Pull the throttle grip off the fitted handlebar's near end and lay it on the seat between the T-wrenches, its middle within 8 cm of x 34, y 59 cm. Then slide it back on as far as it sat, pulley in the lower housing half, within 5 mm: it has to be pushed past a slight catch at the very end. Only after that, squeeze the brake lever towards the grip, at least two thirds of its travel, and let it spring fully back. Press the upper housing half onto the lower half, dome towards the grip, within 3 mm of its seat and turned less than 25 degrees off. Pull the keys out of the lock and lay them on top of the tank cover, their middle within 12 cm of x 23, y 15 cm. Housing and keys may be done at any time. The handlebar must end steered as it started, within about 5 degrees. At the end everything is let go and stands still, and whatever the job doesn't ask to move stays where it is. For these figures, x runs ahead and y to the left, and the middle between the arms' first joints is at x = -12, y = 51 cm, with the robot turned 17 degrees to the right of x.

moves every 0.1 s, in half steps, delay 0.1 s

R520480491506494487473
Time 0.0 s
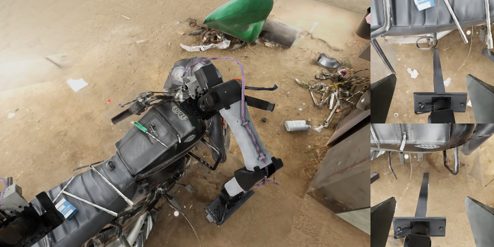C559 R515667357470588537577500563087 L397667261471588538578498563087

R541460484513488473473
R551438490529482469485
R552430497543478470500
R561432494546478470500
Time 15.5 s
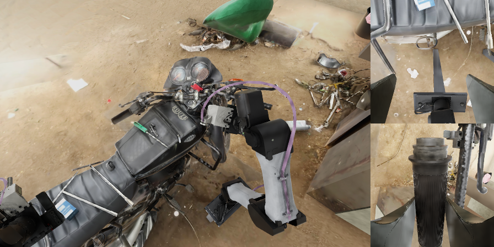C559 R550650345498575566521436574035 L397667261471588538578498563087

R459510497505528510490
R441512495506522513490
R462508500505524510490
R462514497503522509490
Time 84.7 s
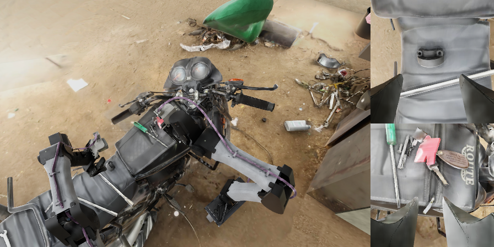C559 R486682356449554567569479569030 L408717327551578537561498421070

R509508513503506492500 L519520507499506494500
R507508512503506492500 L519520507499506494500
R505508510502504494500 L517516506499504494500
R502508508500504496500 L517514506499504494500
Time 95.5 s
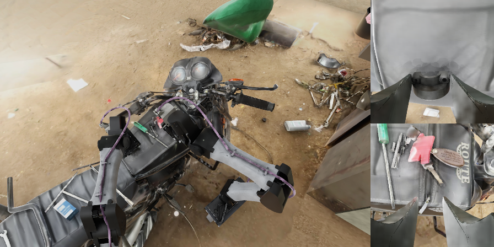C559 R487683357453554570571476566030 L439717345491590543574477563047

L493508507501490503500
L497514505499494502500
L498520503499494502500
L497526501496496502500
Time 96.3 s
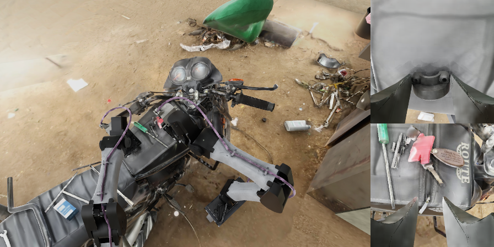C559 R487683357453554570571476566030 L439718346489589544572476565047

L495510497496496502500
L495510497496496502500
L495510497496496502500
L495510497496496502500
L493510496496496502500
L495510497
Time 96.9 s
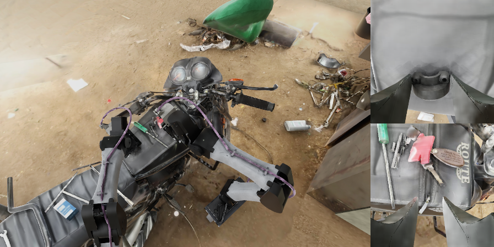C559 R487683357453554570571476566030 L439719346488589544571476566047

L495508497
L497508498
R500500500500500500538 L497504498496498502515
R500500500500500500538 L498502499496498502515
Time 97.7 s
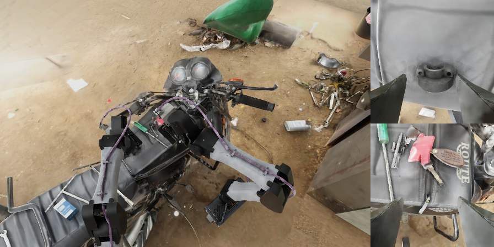C559 R487683357453554570571476566068 L438716344487591540571480568061

L477420480505502503500
L467430462504502505500
L468440453503502507500
R482510484504498500500 L460432436505502508500
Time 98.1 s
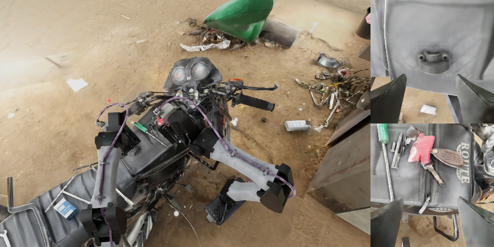C559 R487683357453554570571476566068 L438709341487591539571481567061

R464522467509496501500 L455430421505502510500
R454534454510496499500 L453434415507502512500
R475526469506502499500 L460446444508502510500
R476526470507506500500 L461450442505502510500
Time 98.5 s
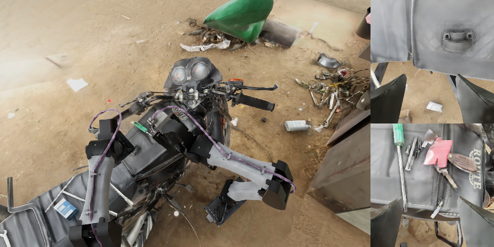C559 R481687352449551570567473569068 L434703330485591539572483567061

R468526468509506504500 L459456434502504511500
R457534456511504502500 L454454416501504513500
R478528472504506500500 L460452441507502512500
R480526473506506502500 L460448441507502512500
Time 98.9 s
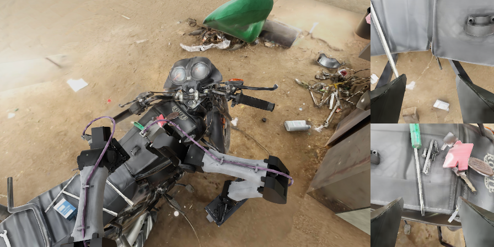C559 R474691345448547572566469568068 L431700320483591537574487566061

R470524469509506504500 L461454432504502512500
R457534456511504502500 L456454417502502511500
R476530470507506500500 L465458437503502509500
R480526473509506501500 L466456435502504511500
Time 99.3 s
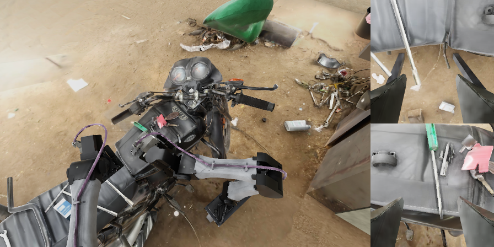C559 R467695339447542573566466567068 L426696311480590538575489566061

R470522469509506504500 L465462425501504510500
R459532457511502502500 L459458409498504511500
R476528470507504500500 L467460433501502510500
R478526474509504501500 L468458435502504508500
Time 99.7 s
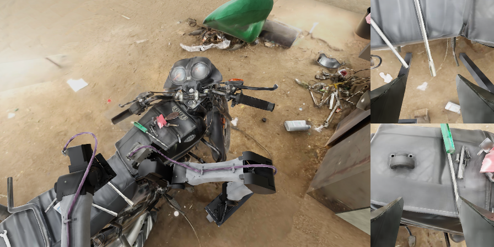C559 R460699333445538575566463566068 L422691301477590538575492565061

R468524472509504504500 L468464425499504509500
R457536463511502502500 L463460410499504509500
R476530475508502498500 L475464436502504508500
R479522499506504499500 L476464437501506506500
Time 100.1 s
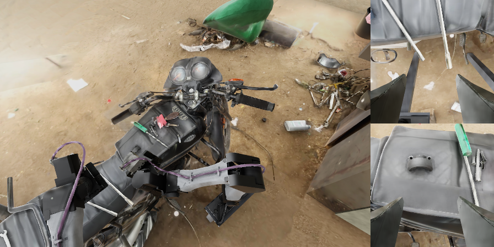C559 R454704328444533576566461565068 L417687291473589537576495565061

R479514515504504500500 L478470434500506504500
R475518520 L476470430500504504500
R475514520 L482468439501506506500
R479500518 L490474456502508504500
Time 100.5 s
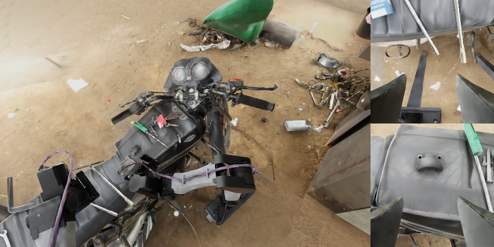C559 R451709328445532577566460563068 L413683282470588536576499565061

R475494520 L497484472502506501500
R471492519 L503490481501506498500
R470492521 L504492483
R471492519 L503492485
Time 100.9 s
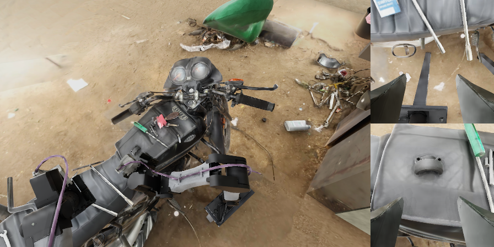C559 R450712331446532578566459562068 L412681279469588537577500564061

R472490518 L503492485
R470488517 L503492485
R471488515 L503492485
R473488516 L503492485
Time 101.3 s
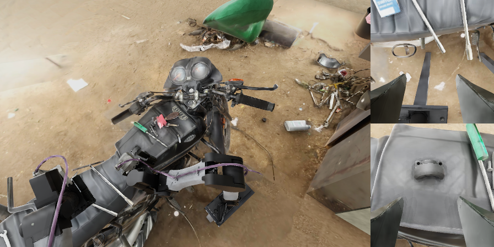C559 R448713334447532578566458562068 L412681279470588537577500564061

R476486511 L503492485
R480484509 L503492488
R481482504 L503494495
R481482504 L502498497
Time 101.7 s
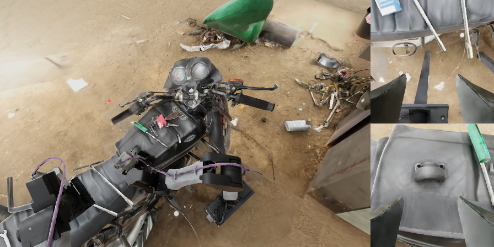C559 R447714335446533578566458563068 L412680277470588538577499563061

R482482505501498506500
R482482505
R482484505
R485486505
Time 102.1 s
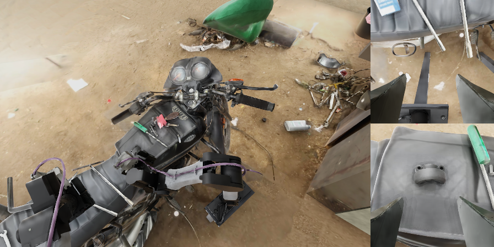C559 R447713335446532578566459563068 L412680277471588538578499563062

R485486505
R485486505
R485486505
R485486505
R486486503
R489490502
R494496501
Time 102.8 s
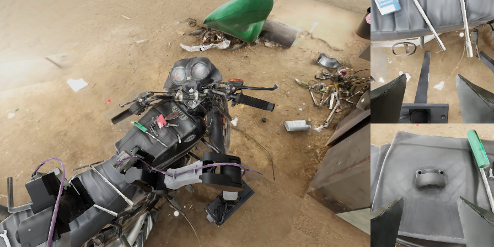C559 R445712335445531578566459563068 L412680277471588538578499563062

hold
hold
R494504513498494499500
R489508524498488499500
R486514529497486498500
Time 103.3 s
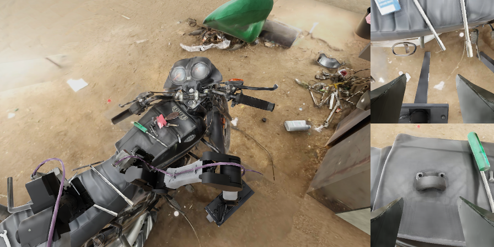C559 R444711337444531577566460564068 L412680277471588538578499563062

R486524522496486495500
R490524508497488493500
R490520505498490496500
R488514507499494497500
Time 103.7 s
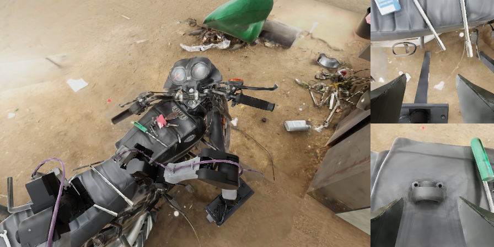C559 R442713341441532574563461567068 L412680277471588538578499563062

R490516508
R489514510
R486508510
R486504510
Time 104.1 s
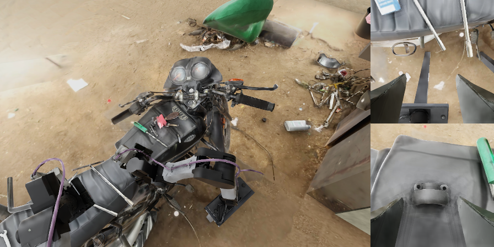C559 R441716342440533573561460568068 L412680277471588538578499563062

R490504508
R492502505
R494500501
R496500500
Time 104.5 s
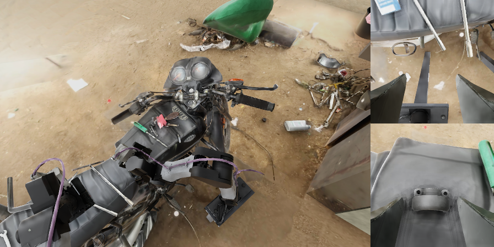C559 R440717344440533573561460568068 L412680277471588538578499563062

hold
hold
R497500501500500500460
R497500501500500500460
R498498499500500500460
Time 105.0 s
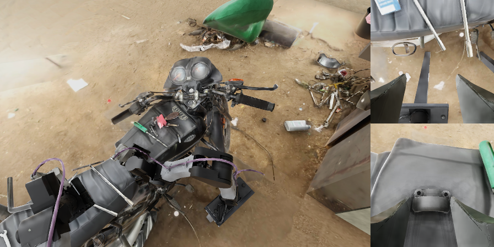C559 R440717344440533573561460568049 L412680277471588538578499563062

R500500500500500500460
R500498500499500502460
R500500500499500502460
R500498500
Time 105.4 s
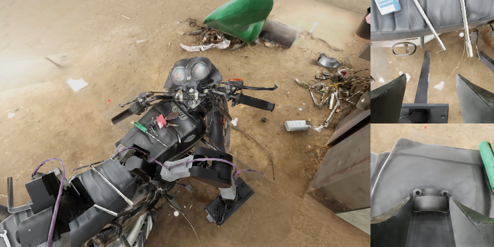C559 R439717344440533573561460569047 L412680277471588538578499563062

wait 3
R495472497
R490446494
R494412494
R504382493500498507490
R539362499498498511490
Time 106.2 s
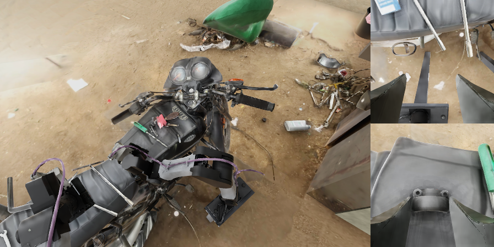C559 R439714344442538572558457569047 L412680277471588538578499563062

R566358504497496512490
R592368512495496511490
R606384513495496508490
R611402509493492503490
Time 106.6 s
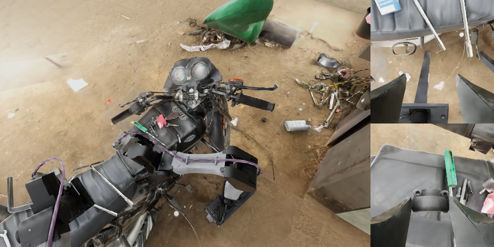C559 R450694345441538571559460570047 L412680277471588538578499563062

R613416506494490498490
R610422506494490498490
R607416504494488501490
R603404507496488502490
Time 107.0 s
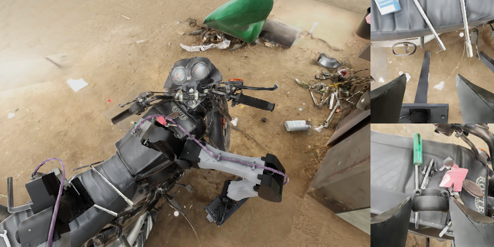C559 R471682349442544569557462573047 L412680277471588538578499563062

R604396505497486505490
R603400507498484503490
R602408508498482503490
R584424506499480502490
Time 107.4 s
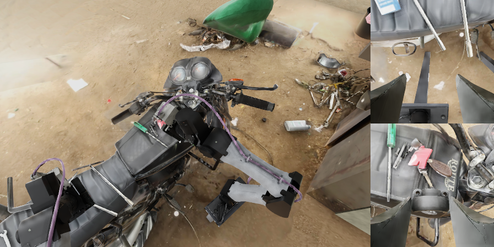C559 R491668354444549567558465574047 L412680277471588538578499563062

R567438503502478501490
R556448498500478500490
R536462492502480501490
R533462497503480499490
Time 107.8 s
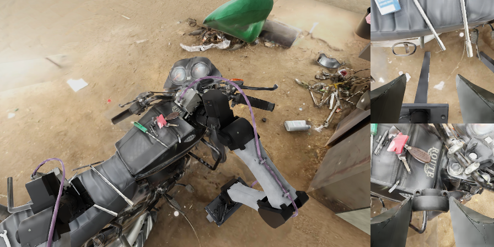C559 R506658358443550565556466575047 L412680277471588538578499563062

R544470505499482497490
R557466515500484496490
R534470506503482499490
R531472508506480499490
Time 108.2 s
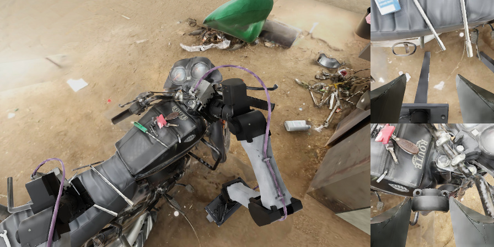C559 R517653362443552564555467577047 L412680277471588538578499563062

R540472509504480498490
R554468520502482497490
R532474513506482499490
R531472515508480498490
